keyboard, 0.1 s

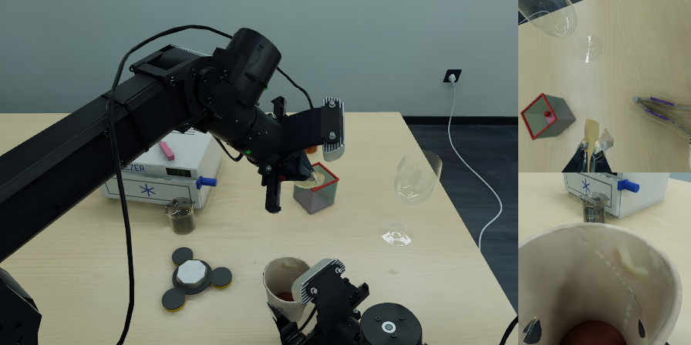R 47 505 295, -63 28 73, 76 -1 65, 63. L 71 340 394, 65 73 22, -9 36 -93, 5. Camera 605, 0 65 76, 100 0 0

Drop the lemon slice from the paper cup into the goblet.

R> d27 r1 w4 e3 x6 L> d25 r2 w12 i1 q4 l4 x5
